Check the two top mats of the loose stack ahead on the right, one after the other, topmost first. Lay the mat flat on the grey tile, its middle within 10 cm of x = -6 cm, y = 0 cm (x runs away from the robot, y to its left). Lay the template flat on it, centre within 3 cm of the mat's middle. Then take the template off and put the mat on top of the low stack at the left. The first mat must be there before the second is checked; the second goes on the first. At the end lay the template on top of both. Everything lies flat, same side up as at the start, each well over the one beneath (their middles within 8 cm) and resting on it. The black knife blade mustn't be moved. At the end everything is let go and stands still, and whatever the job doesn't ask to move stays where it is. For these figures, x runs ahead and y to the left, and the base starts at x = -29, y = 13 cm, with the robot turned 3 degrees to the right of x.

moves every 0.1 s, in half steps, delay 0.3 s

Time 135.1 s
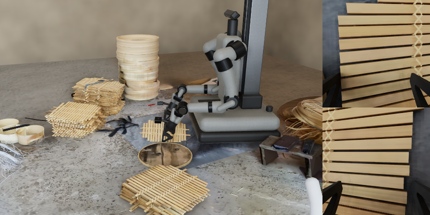C521 R503730782454585476495525597090e604663788 L502730720454585526509476597091e600661697

R499456512 L502456474
R498426494502498500500 L500426474500498500500
R489438431498492502500 L504440444502494502500
R491478385496486498500 L515478403500488500500
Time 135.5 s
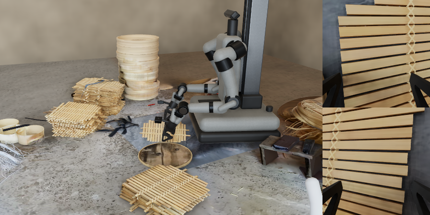C521 R504728784454583469493531595090e604662790 L503728719456583533512469594090e602661694

R494500363494486496500 L531510374498486494500
R491502373496488498500 L530508392502490496500
R488498373498488500500e469500464 L522502395504490500500
R486496373498486500500e463498463 L522502389502490500500
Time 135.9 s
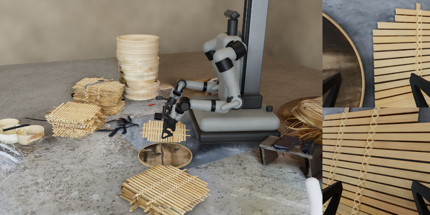C521 R502718769456582464486533593090e602662788 L503718702452583529506470595090e605660689

R488494425498492500500e473498482 L513504437502494498500e508494477
R490494477e486500501 L507506488e502500494
R493500508e495502514 L501504518e500502504
R494502453500494500500 L507502464504496500500
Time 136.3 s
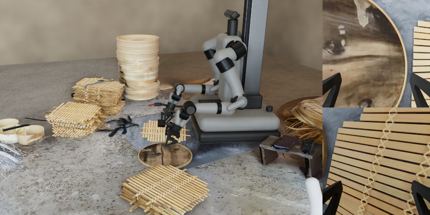C521 R502719743462582458477536590090e597662782 L507718679450583525498471596090e609658682

R496504452e481498490 L507502460e505496486
R497494466e488500499 L506504472e505498492
R492494501e495502512 L501502510e502502500
R492498451500496502500 L507504464504496500500
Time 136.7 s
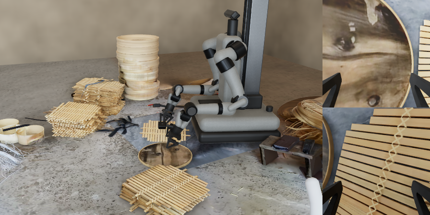C521 R501719738463582457475536590090e594662781 L508718674451583525497469595090e609657680

R496502450e481498486 L505502460e503496486
R499496464e486498497 L506504472e503498492
R488494449500496502500 L505502458502496500500
R492498453e473494488 L505502462e501496488
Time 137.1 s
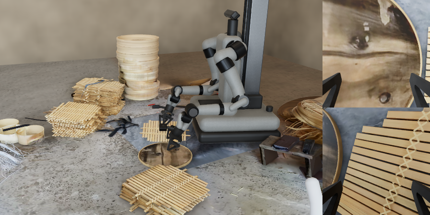C521 R500719731464582455473537589090e591661781 L510719668450583524495469595090e609656678

R499494466e482496499 L504500472e501498492
R488494445498494500500 L503498458500496502500
R490500451502494500500e471492480 L505502464e499494486
R495494411498490500500 L510502427500492500500
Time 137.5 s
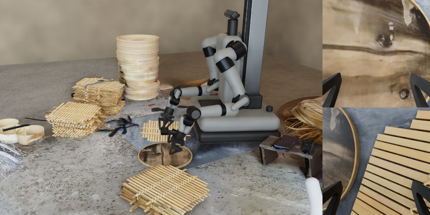C521 R500719722466581452470539587090e587660778 L511719659450584522491470595090e610655675

R484490392498490502500 L511500409502490500500
R486508389496488502500 L513518403502488500500
R485516409496490504500 L508530422500492502500
R490528453 L502542472
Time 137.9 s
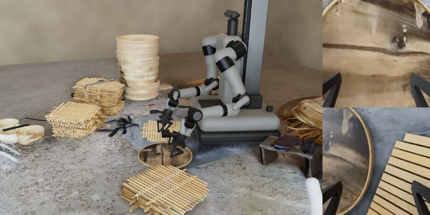C521 R499720710469581450467539586090e581658774 L513720649449583521488469594090e609653672

R497534484 L500542498
R494520500 L497526508
R496506500e503500488 L494506506
R494494494e505502488 L496500504
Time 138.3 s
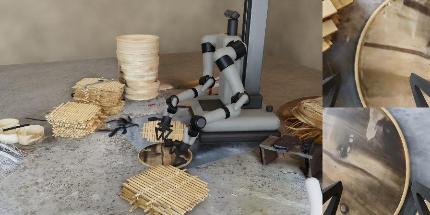C521 R498724694472580447461541582090e572653766 L515725635447583517483470594090e606650668

R497492492 L498502506
R504498494 L498504506
R504498494 L498504506
R500498496 L500504504
